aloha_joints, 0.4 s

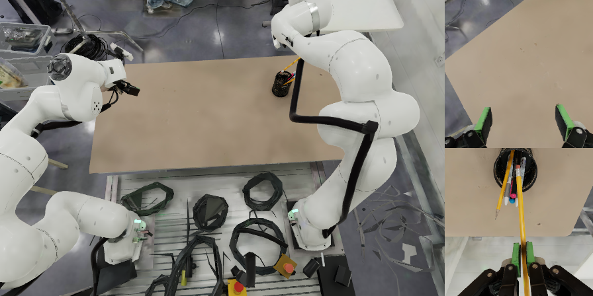R joints 33 8 -28 -99 -13 105 -85, 604 -402 239, 2 -29 -96, 100 9 -1, 6. L joints -19 -36 7 -149 0 145 23, 469 304 261, 48 -17 -86, -54 -83 -13, 80. Camera -164 -13 1057, 40 -3 -92, -7 -100 0
[-0.327, -0.624, 0.120, -2.608, -0.002, 2.529, 0.405, 1.00, 0.576, 0.138, -0.481, -1.721, -0.234, 1.838, -1.481, 0.08]

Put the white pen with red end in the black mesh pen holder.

[-0.327, -0.624, 0.120, -2.608, -0.002, 2.529, 0.405, 1.00, 0.600, 0.190, -0.477, -1.681, -0.303, 1.786, -1.352, 0.01]
